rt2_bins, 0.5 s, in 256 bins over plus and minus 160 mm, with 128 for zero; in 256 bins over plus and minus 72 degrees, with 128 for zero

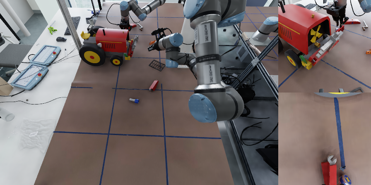R 566 -305 87, 2 -13 -99, 99 -12 3, 26. L 320 229 307, 43 -60 -68, -83 -56 -2, 28. Camera 375 1114 1009, 2 -56 -83, -100 -3 0

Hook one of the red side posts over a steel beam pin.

0 128 128 128 128 128 128 180 128 128 128 128 128 128 174
